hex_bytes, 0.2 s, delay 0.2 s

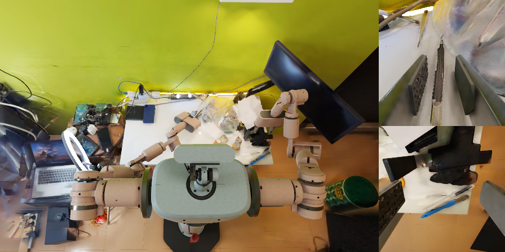R 448 1135 588, 0 100 1, 100 0 3, 82. L 80 1274 779, 52 48 71, 81 -1 -59, 29. Camera 1291, 2 88 47, 100 -2 0

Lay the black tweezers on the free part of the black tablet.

80080080080080080000080F7FE7FD809808803FFF
